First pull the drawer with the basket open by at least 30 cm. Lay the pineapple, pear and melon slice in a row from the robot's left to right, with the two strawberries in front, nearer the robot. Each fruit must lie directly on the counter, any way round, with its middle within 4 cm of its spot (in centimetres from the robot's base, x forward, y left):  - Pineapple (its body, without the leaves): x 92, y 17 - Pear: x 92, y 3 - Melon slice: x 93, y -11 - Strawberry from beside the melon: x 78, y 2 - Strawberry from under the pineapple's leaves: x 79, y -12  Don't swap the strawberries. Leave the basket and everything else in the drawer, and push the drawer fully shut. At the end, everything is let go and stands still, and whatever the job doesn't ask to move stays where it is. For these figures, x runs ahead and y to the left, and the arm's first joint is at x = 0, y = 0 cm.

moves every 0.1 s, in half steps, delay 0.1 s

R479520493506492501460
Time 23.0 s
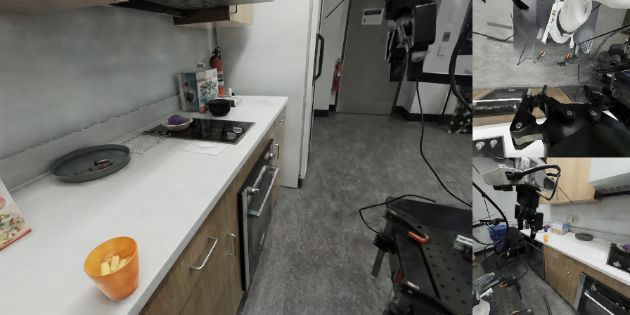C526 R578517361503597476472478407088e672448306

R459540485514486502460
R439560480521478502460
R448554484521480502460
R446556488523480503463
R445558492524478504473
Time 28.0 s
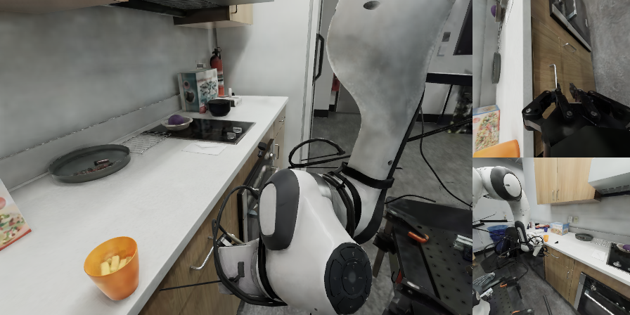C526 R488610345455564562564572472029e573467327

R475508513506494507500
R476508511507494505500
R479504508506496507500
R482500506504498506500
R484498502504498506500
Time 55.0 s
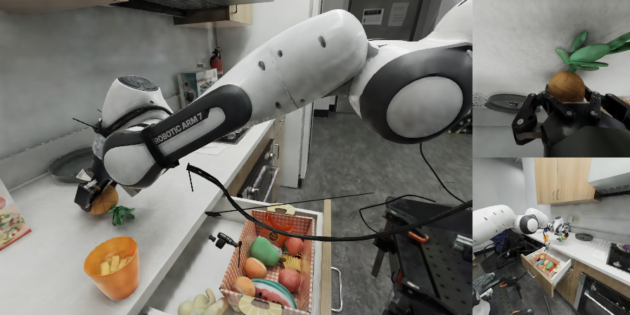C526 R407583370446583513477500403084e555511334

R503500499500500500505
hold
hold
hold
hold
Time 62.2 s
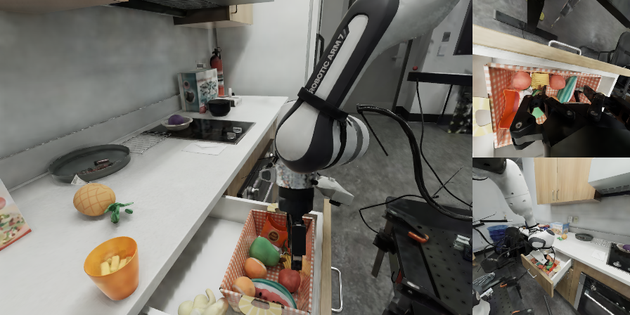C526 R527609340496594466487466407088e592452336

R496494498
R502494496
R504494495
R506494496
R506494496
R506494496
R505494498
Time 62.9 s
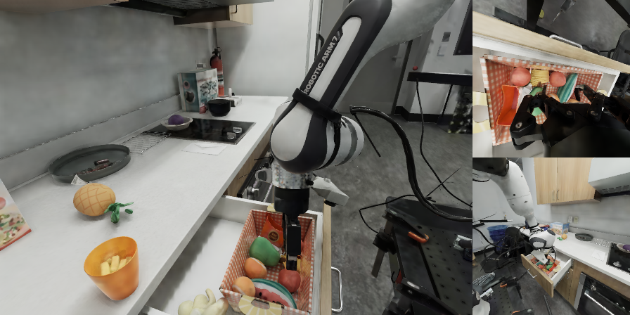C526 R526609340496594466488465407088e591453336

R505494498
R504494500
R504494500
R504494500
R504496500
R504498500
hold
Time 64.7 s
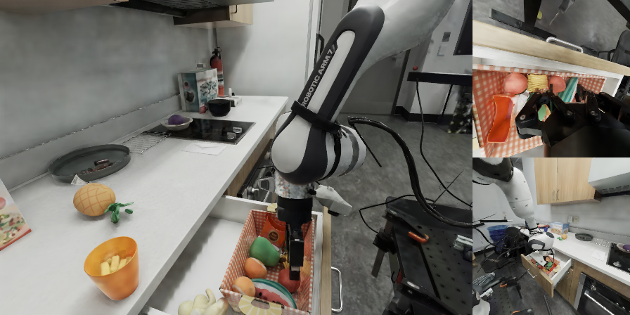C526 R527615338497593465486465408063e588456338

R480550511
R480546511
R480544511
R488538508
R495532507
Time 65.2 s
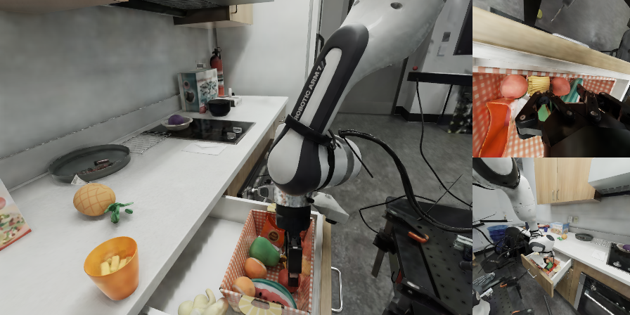C526 R527619338496593465486464408063e584459340

R498528506
R495524507
R495522507
R494522508
R494520508
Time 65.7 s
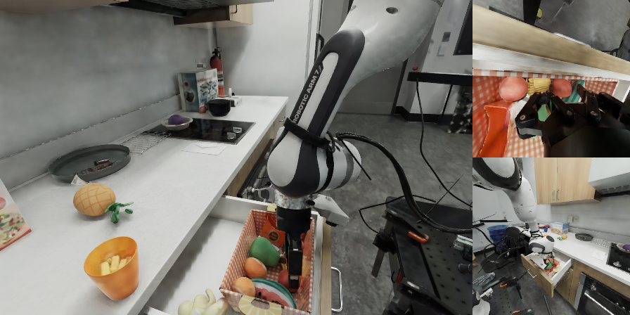C526 R527620338496593464486464408063e584460340

R494520508
R495520507
R496514505
R495508502
R493504501
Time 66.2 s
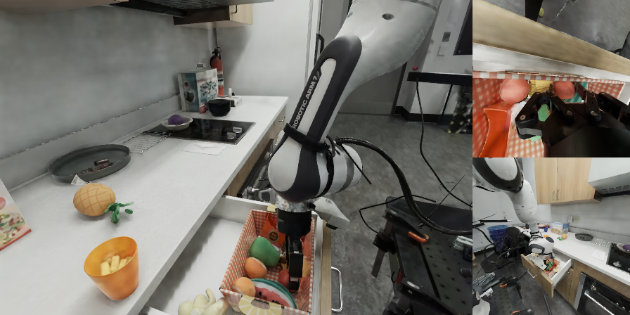C526 R527622338495594466487465407063e583461341

R495506502
R497506501
R499504502
R500504500
R502504501
R502504501
R502504501500500500460
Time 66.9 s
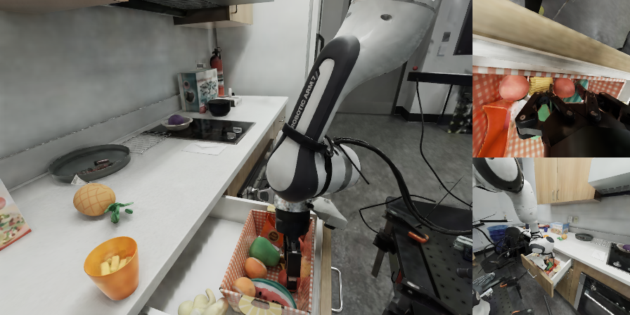C526 R526622339495594466487465407061e583461341

R502504501500500500460
R503504499501500498460
R504506495499498497460
R504506495499498497460
R506506496499498497460
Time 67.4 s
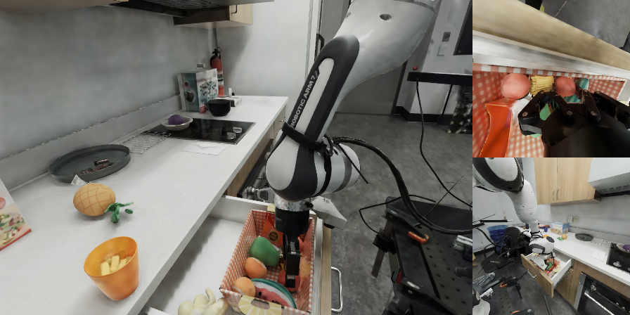C526 R526622339494594466487466407049e583461341

R506506496499498497460
R506506496
R506506496
R506506496
R506506496
R506506496
R506506496
R506506496
R506506496
R506506496
R506506496
R506506496
R506506496
R506460496
R506416496
R503372497
R505334498
R515356495
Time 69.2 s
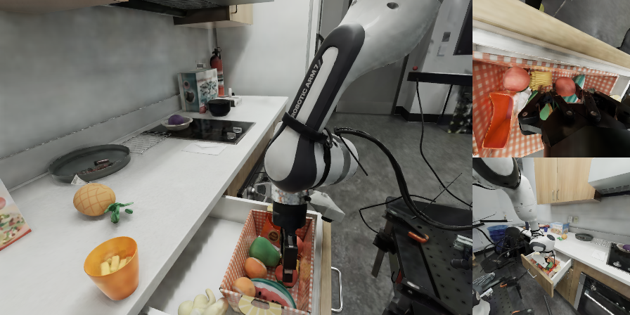C526 R522613340493593465489464407049e587457339

R509358504504504495490
R503364514504506495490
R477374534508508497490
R453382549510512498490
R442400554507512499490
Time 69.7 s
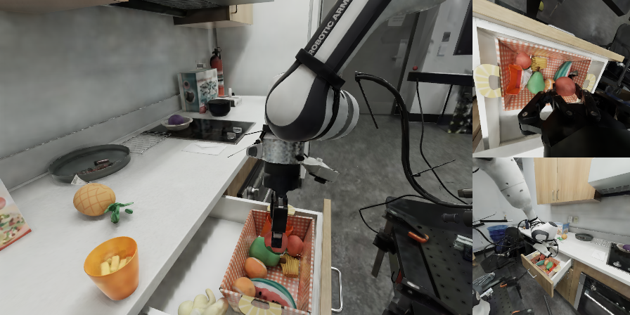C526 R515591346489594469488467406049e598448333

R442420549506512496490
R446434545506510496490
R470456529503508493490
R468462530503506493490
R462464534503506493490
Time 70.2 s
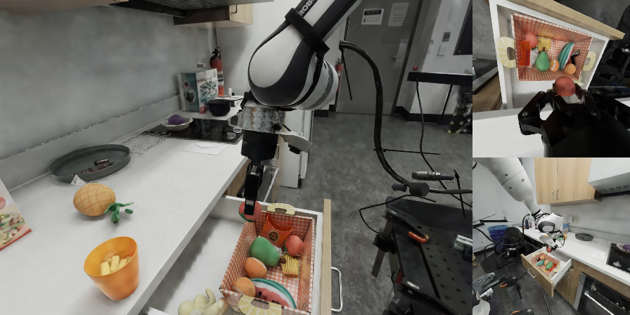C526 R503580355483595473484470406049e599448334

R450460542505508493490
R465468531503506493490
R462468534503508493490
R458468538505508493490
R445462546507510494490
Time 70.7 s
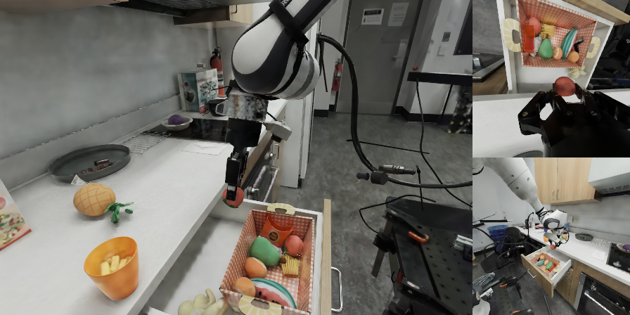C526 R493575362479595475482472406049e596450336

R462470534505508493490
R459474535505508493490
R455476540505508493490
R443474547507510494490
R461478536506508492490
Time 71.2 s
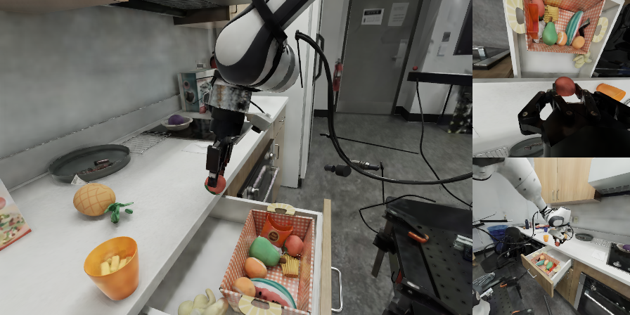C526 R481571370475595479479474406049e592453338

R456484538506510492490
R450488542507510494490
R439490550509510495490
R457492540507508494490
R454504541505508493490
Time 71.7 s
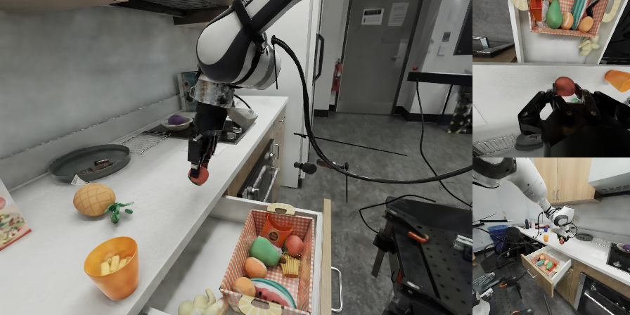C526 R470570378472594483476476406049e585459341

R449516543506508492490
R452516541506508492490
R453528539504506491490
R460532533504504491490
R466530529502504490490
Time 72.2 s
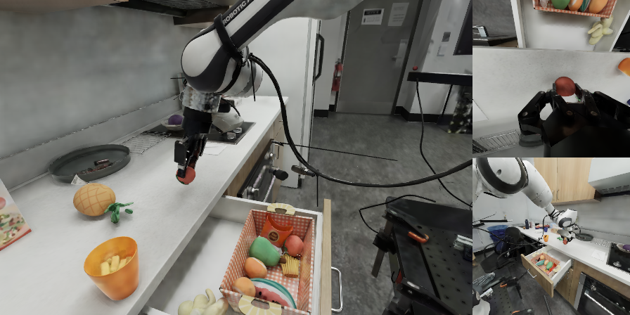C526 R461575385470594485474477406049e578467345

R480518522502504490490
R484512517503502488490
R489508515503502488490
R492506514502502490490
R495504513504504491490
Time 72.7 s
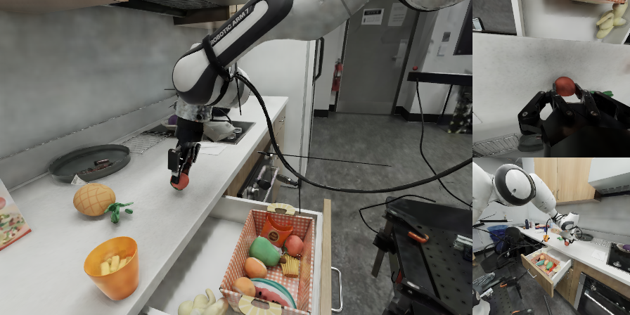C526 R456581388470594485474477406049e573474347

R498504510502504490490
R500502511502504490490
R500500511502504490490
R501500509503504488490
R503496508503502488490
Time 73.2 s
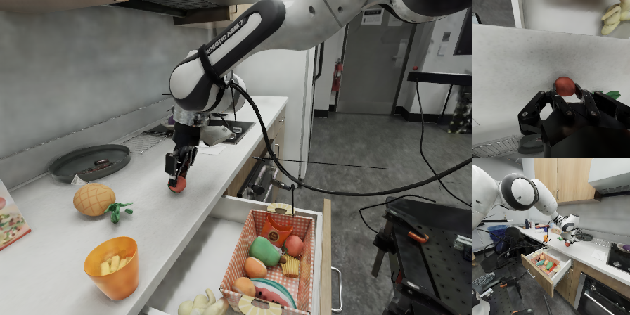C526 R453584390470594485474477406049e571478348

R508496506503502488490
R512496503503502488490
R514496502503504488490
R516496503503504488490
R517496501503504488490
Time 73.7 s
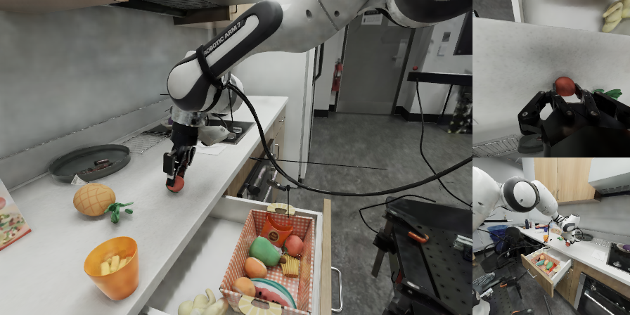C526 R452584390470594485474477406049e570479349

R515496500502502490490
R510496498502502494490
R505496498
R503496497
R503496497
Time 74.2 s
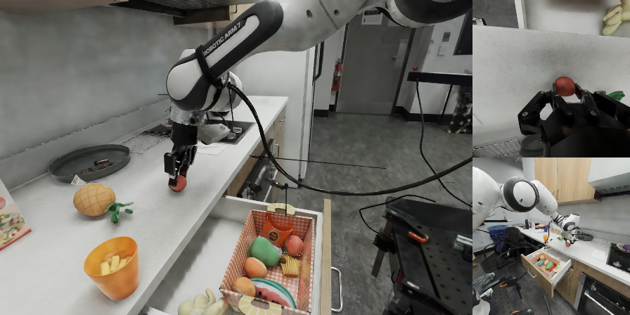C526 R454584391474596487472480406049e570479348

R503496497
R505496498
R505496498
R505496498
R505496498
R505496498
R505496498
R503496499
R501496498
R500496500
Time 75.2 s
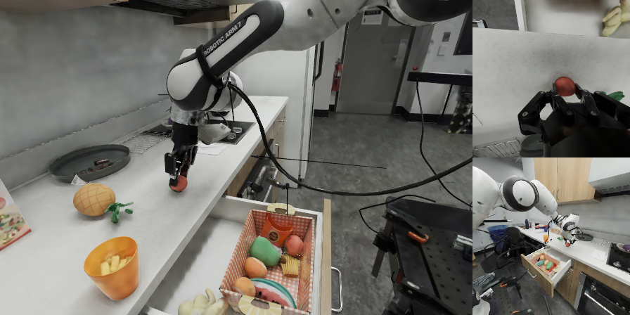C526 R454584390474596487471480406049e571479348

hold
hold
hold
hold
hold
R497500501500500500518
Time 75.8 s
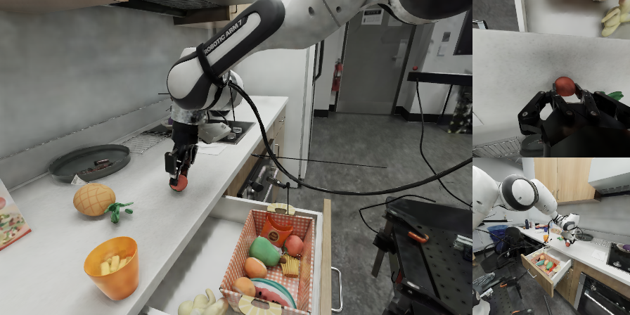C526 R455583390474596487471480406049e571478348

R497500501500500500518
R497500501500500500518
R497500501500500500512
hold
hold
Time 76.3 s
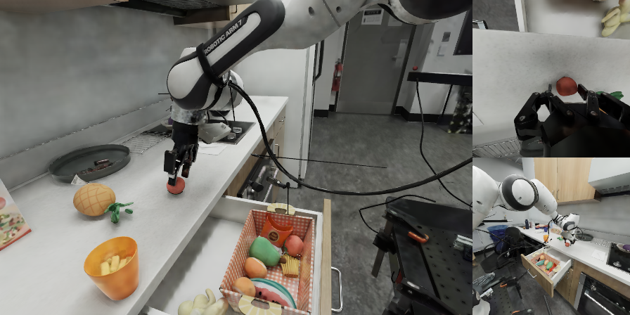C526 R455583390474596487471480406067e571478348

hold
hold
hold
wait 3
R509454504
R521406507
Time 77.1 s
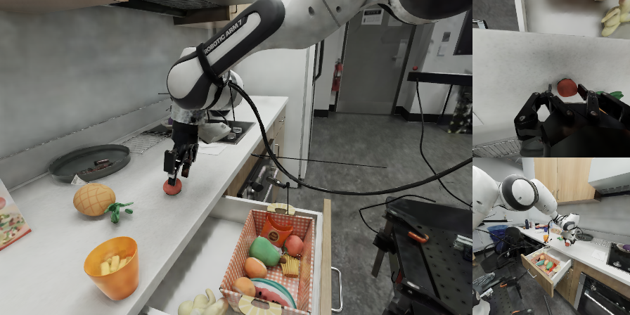C526 R454581391473596487472480406067e573475347

R554386481497500497500
R585384454494498493500
R601426430491500490500
R608468415489500489500
R605500408489500489500
